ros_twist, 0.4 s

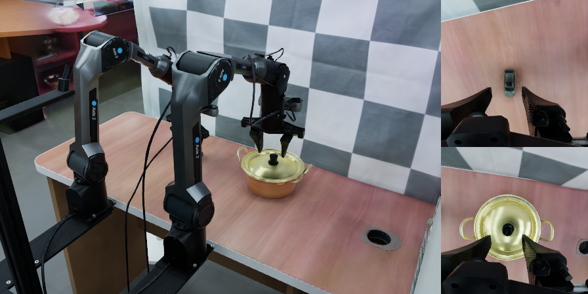R 331 -179 122, 16 1 -99, 14 -99 1, 60. L 333 96 49, 12 -2 -99, -17 -99 0, 59. Camera -562 -602 666, 73 48 -48, 55 -83 1

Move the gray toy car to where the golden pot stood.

right_twist: {linear: {x: -0.028, y: 0.005, z: 0.078}, angular: {x: 0.00, y: -0.08, z: -0.01}}
right_gripper: {position: 0.070}
left_twist: {linear: {x: -0.026, y: 0.009, z: 0.078}, angular: {x: 0.00, y: 0.00, z: 0.02}}
left_gripper: {position: 0.070}
